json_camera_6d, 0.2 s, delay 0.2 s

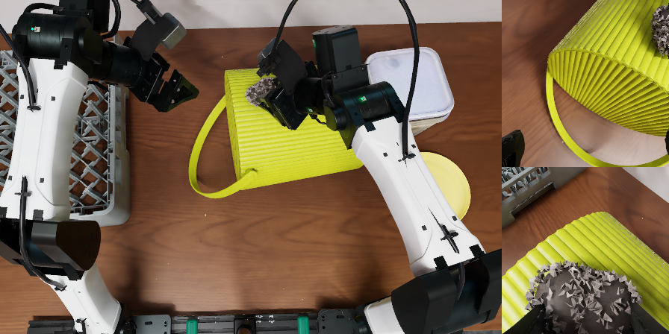R 32 -133 699, -61 -18 77, 60 -74 30, 44. L -128 -153 672, 61 2 79, 62 61 -49, 90. Camera 885, 0 -32 -95
{"right": {"position": [0.032, -0.133, 0.699], "rotation": [-0.518, -0.644, -0.564, 0.599, -0.743, 0.298], "gripper": 0.044}, "left": {"position": [-0.128, -0.153, 0.672], "rotation": [0.495, -0.790, -0.362, 0.622, 0.613, -0.487], "gripper": 0.090}}

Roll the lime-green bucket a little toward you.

{"right": {"position": [0.096, -0.132, 0.718], "rotation": [-0.476, -0.708, -0.522, 0.672, -0.676, 0.303], "gripper": 0.037}, "left": {"position": [-0.125, -0.152, 0.683], "rotation": [0.502, -0.787, -0.358, 0.600, 0.615, -0.512], "gripper": 0.091}}
